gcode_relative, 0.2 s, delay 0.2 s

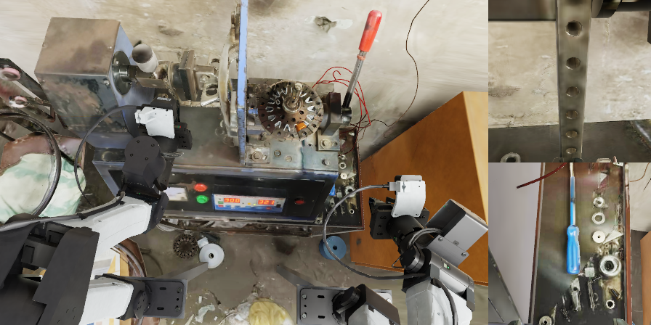R 227 -300 58, 63 4 -77, 6 -100 0, 35. L 410 167 119, 98 -8 -19, -8 -100 1, 4. Camera 117 -1 710, 28 1 -96, 5 -100 0

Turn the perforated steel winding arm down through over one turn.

T1 G91 G1 X0.0 Y0.0 Z0.0 A0.0 B0.0 C0.0 S35.2
T2 G91 G1 X6.2 Y0.6 Z1.7 A-0.1 B-0.8 C0.1 S4.1
